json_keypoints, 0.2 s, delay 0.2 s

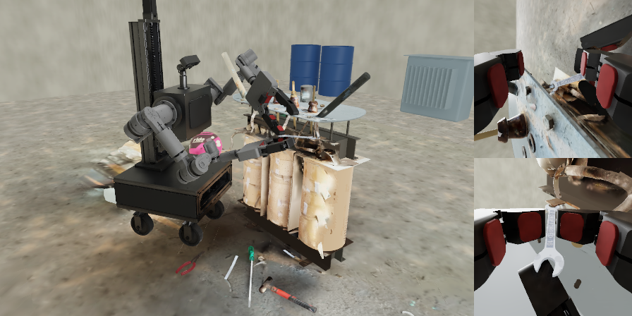R 647 -98 694, 94 3 34, -3 100 -2, 2. L 605 -129 781, 70 -48 -53, -49 21 -84, 106. Camera 945 -1737 1199, -32 88 -34, 94 34 0
{"right": {"points": [534.0, -102.4, 653.7, 647.3, -109.2, 694.1, 646.6, -87.7, 693.8]}, "left": {"points": [521.0, -70.8, 844.5, 573.7, -115.5, 727.9, 635.7, -142.2, 834.3]}}

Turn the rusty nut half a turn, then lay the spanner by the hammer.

{"right": {"points": [533.6, -93.2, 653.4, 646.4, -105.0, 693.9, 646.8, -85.0, 693.6]}, "left": {"points": [518.7, -68.0, 844.0, 572.7, -110.3, 727.1, 633.4, -139.5, 833.5]}}
